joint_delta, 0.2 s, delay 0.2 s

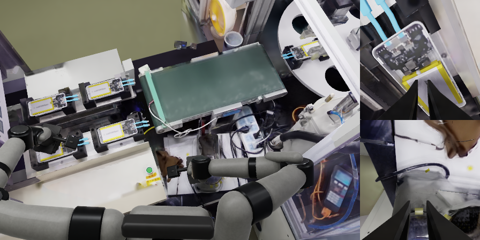R joints -54 46 -95 -129 3 67 -31, 243 -90 136, 1 -1 -100, 99 15 1, 20. L joints -83 80 -101 -89 -1 -12 -52, 311 434 241, 0 0 -100, -98 18 0, 12. Camera -49 -10 1336, 40 -1 -92, 2 -100 2

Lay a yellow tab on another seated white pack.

R502499500503499498500487 L501499497499495499510509
